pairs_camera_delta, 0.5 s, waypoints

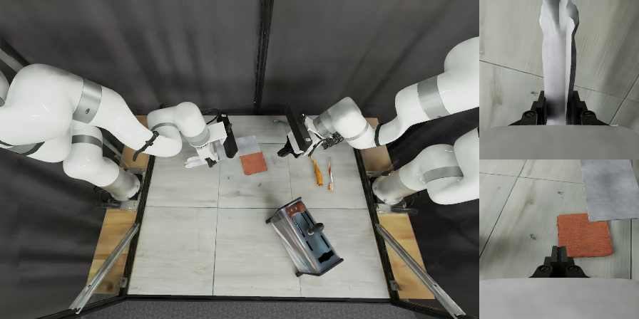R 166 -23 844, -66 49 57, -21 -85 48, 0. L -112 -2 853, 13 43 89, -26 -86 45, 27. Camera 880, 0 -43 -90

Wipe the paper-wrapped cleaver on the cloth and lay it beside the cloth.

R: position x=-8 y=+19 z=+43 rotation rx=+3.4 ry=-1.6 rz=+0.8 | L: position x=-12 y=+20 z=+46 rotation rx=+2.6 ry=+0.3 rz=+2.7 grip=-27
